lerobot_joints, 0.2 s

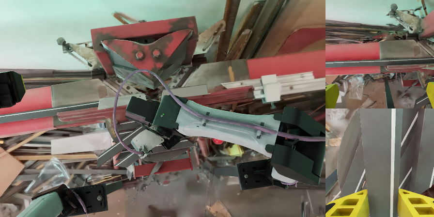R joints 62 108 77 -57 -4 -56, 158 5 69, -4 6 -100, 88 47 -1, 27. L joints 12 76 98 -83 6 12, 272 353 326, 48 0 -87, -1 -100 -1, 94. Camera 58 24 824, 23 -3 -97, -14 -99 0
{"right_j1.pos": 61.9, "right_j2.pos": 108.3, "right_j3.pos": 77.3, "right_j4.pos": -56.9, "right_j5.pos": -3.7, "right_j6.pos": -56.2, "right_grip.pos": 29, "left_j1.pos": 12.2, "left_j2.pos": 76.2, "left_j3.pos": 97.8, "left_j4.pos": -83.3, "left_j5.pos": 5.9, "left_j6.pos": 11.5, "left_grip.pos": 100}

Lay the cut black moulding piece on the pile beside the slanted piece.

{"right_j1.pos": 61.8, "right_j2.pos": 108.1, "right_j3.pos": 76.6, "right_j4.pos": -56.0, "right_j5.pos": -3.7, "right_j6.pos": -56.3, "right_grip.pos": 0, "left_j1.pos": 12.2, "left_j2.pos": 76.2, "left_j3.pos": 97.8, "left_j4.pos": -83.3, "left_j5.pos": 5.9, "left_j6.pos": 11.5, "left_grip.pos": 100}
